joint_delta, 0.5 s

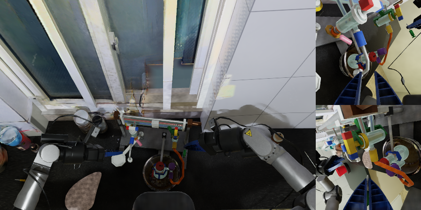R joints -55 -89 47 -105 38 -57 121, 361 -131 303, 9 79 -61, -27 -57 -78, 3. L joints -18 64 -5 -102 122 72 97, 357 156 258, 12 -89 -45, -40 -46 79, 20. Camera 45 -24 1316, 45 1 -89, -1 -100 -2

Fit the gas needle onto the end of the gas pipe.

R529478402490400503563497 L500500500500500500500501
